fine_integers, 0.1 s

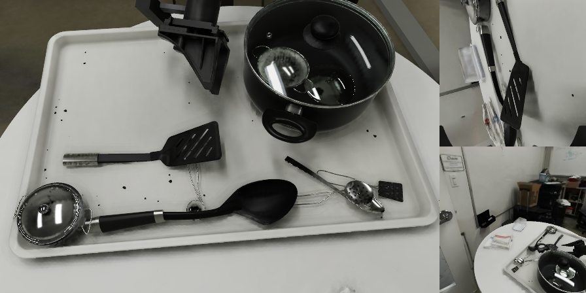R 555 -14 85, 86 -20 -47, -43 20 -88, 45. Camera 901 0 539, -45 0 -89, 0 100 -1
55504,-1365,8453,-12963,18174,-10092,4498

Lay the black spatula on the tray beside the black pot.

55902,-1785,7864,-12522,18328,-10364,4424
